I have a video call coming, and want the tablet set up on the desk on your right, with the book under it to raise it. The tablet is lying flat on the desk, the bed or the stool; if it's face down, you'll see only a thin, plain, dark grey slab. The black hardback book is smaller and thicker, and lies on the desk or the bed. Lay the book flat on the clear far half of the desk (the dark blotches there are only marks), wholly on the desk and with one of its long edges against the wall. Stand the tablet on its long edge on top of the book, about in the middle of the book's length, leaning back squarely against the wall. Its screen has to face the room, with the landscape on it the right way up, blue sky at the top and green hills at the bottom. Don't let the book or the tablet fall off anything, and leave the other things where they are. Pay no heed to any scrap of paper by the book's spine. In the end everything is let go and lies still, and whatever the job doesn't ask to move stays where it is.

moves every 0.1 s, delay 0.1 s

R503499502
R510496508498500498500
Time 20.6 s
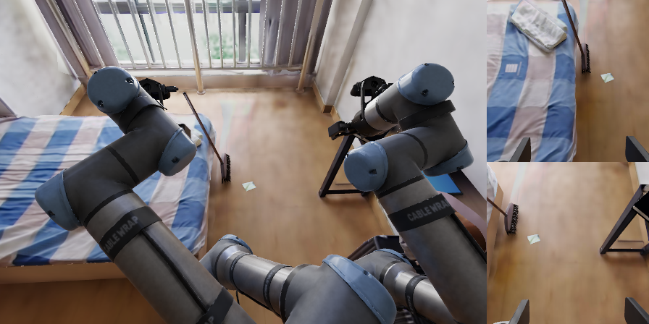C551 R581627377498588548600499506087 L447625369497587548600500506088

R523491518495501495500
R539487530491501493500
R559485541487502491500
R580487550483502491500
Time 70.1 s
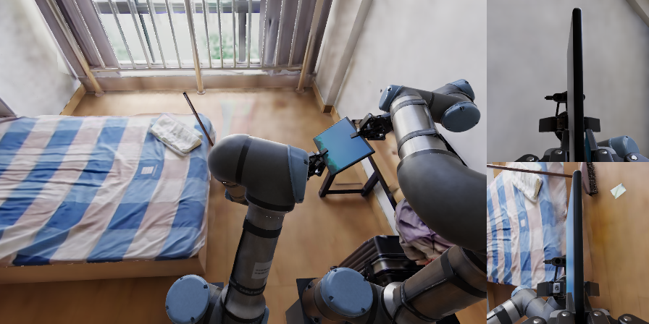C551 R603653403429569511569572491009 L585668401569437535430429509034

L500501500500500501540
L500501500500500501539
L500501500500500500539
L500500499500500500532
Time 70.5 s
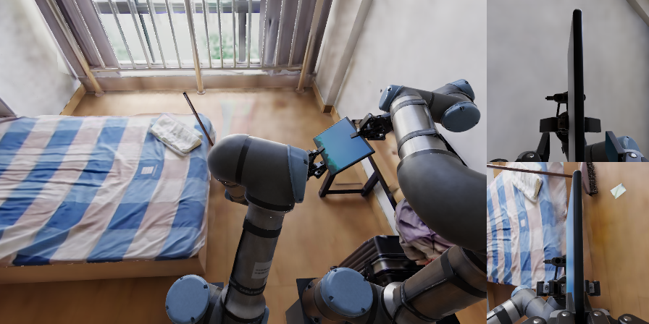C551 R603653403429569511569572491009 L585669401569437535431429509069

L500500499500500500519
L500500499500500500505
hold
hold
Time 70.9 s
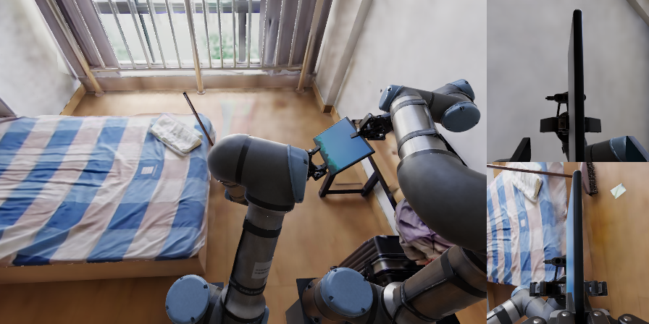C551 R603653403429569511569572491009 L585669401569437535431428509088

L496504498
L484515494
L470528487
L458540481
L454543476
L460537478
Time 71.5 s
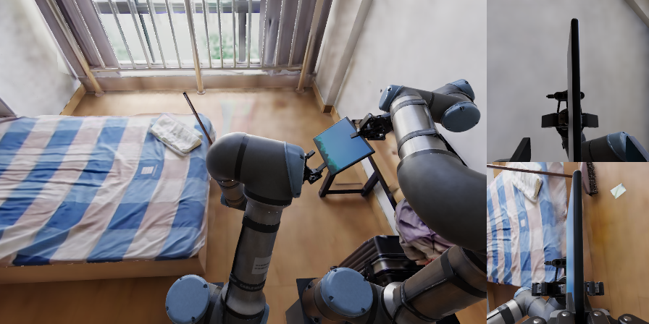C551 R603653403429569511569572491009 L577675397569437535431429509088

L471527483
L482517489
L491509494
L496505497
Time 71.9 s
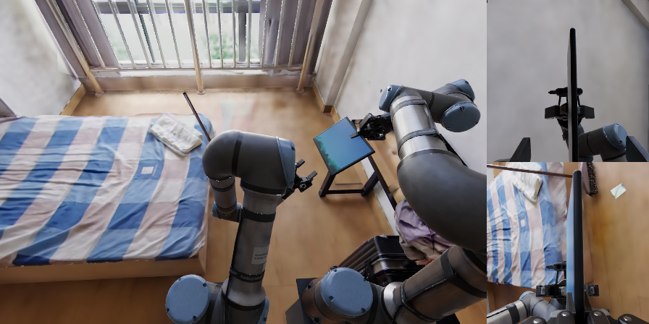C551 R603653403429569511569572491009 L570681393569437535431429509088

L498503499
L499502499
L499502500
hold
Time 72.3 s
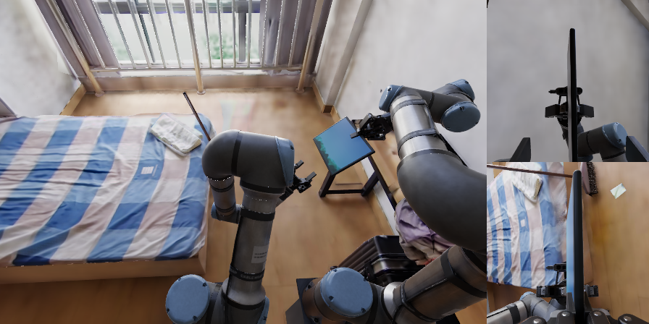C551 R603653403429569512569572491009 L570682393569437535431429509088

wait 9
R507501503501500498491
R526502511504499492491
R556504521508497484491
R593506533512496474491
R630505542514495464491
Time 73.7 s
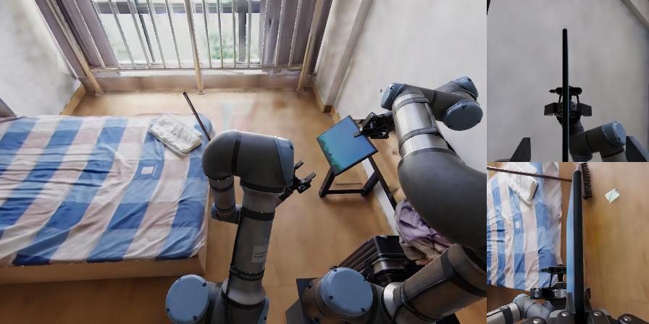C551 R611653406435574514575566495009 L570682393569437535431429509088

R612504535512496469491
R636499536512496464491
R603498526508498473491
R629493526508498467491
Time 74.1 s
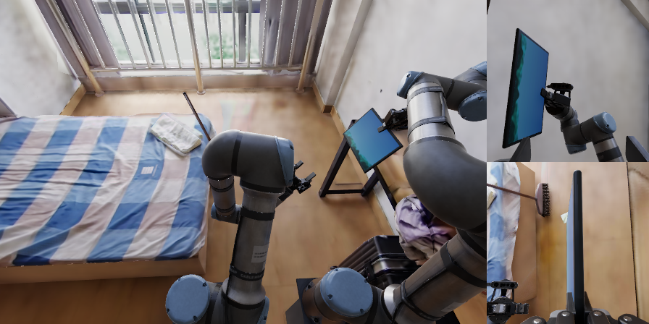C551 R640653415457588520590543504009 L570682393569437535431429509088

R652487523507499461491
R626488517506499468491
R641482512505500465491
R602486506503500474491
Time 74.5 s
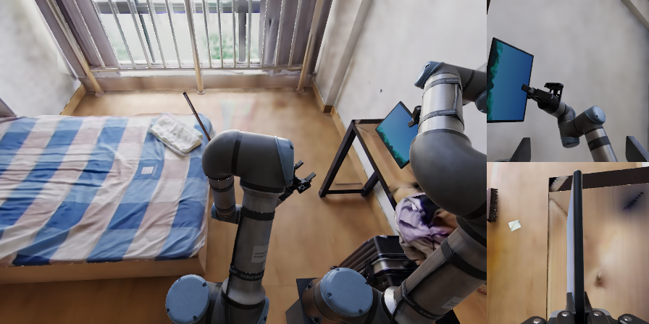C551 R672651420483595525598516507009 L570682393569437535431429509088

R609481502502501473491
R604480498501502474491
R590482497501502478491
R566486497500502484491
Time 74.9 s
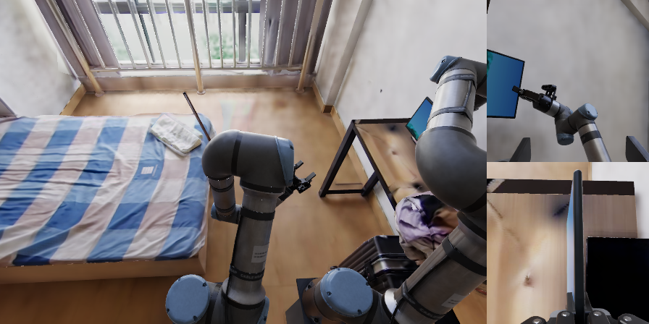C551 R697646421504596527600494506009 L570682393569437535431429509088

R541492498500501490491
R522496499500501495491
R511499499
R506500500
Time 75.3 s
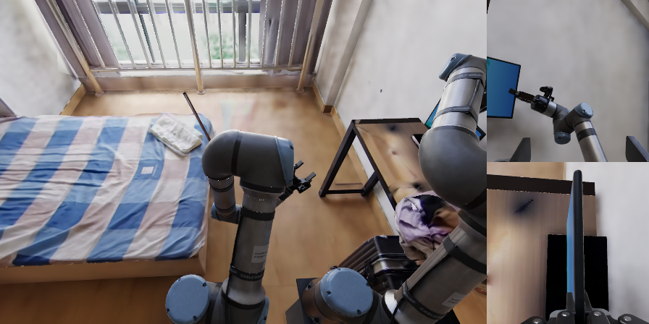C551 R706644420512595527599486505009 L570682393569437535431429509088

R503501500
R502501500
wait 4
R508512501
R521533502
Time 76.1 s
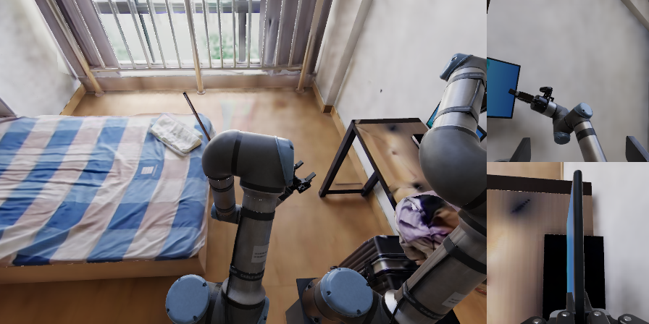C551 R707644420513595527599485505009 L570682393569437535431429509088

R528543502
R524539502
R517529501
R509517501
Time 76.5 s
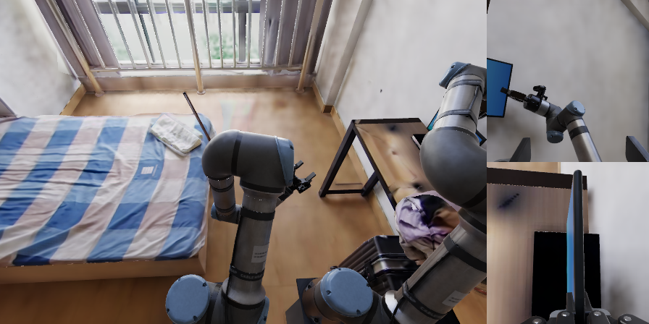C551 R713653421513595527599485504009 L570682393569437535431429509088

R504509500
R501505500
R500503500
hold
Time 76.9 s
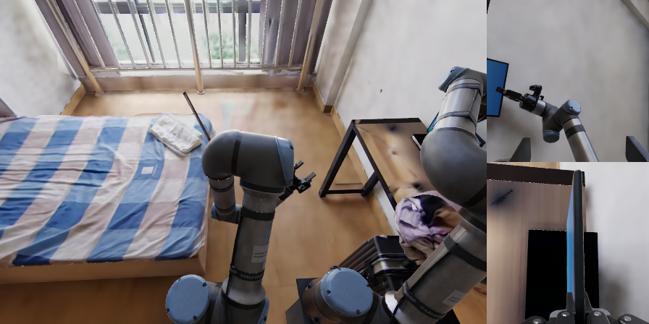C551 R714655421513595527599485504009 L570682393569437535431429509088

R499503500500499500514
R499504500500499500507
R499504500500500500507
R499505500500500500507
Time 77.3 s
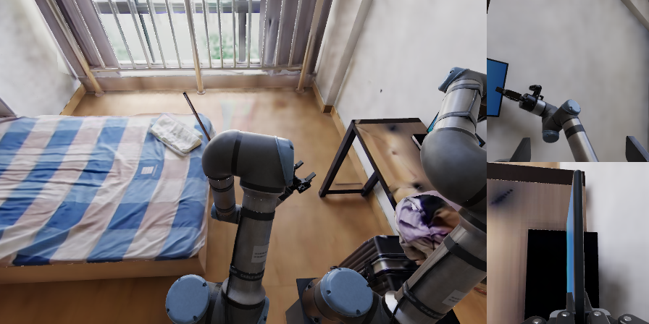C551 R714655421513595527599485505018 L570682393569437535431429509088

R502503500500500497500
R506500500500500494500
R509497500500500491500
R511494500500500488500
